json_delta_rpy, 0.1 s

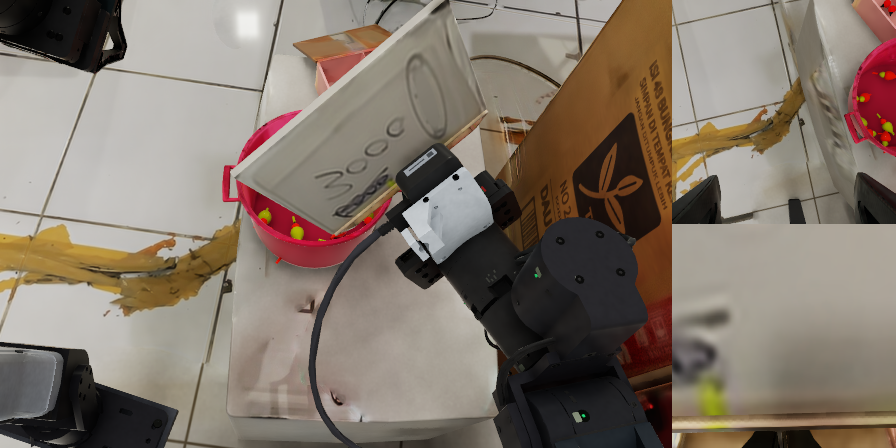R 264 -26 618, 67 72 -17, 70 -54 46, 2. L 276 270 643, 44 -3 -90, -2 -100 2, 66. Camera -6 -5 1049, 42 4 -91, 29 -95 10

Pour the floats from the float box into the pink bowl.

{"right": {"position": {"x": -7.6, "y": -6.7, "z": -3.2}, "rotation": {"roll": -6.4, "pitch": -0.5, "yaw": 2.9}, "grip": 0.00}, "left": {"grip": 0.66}}
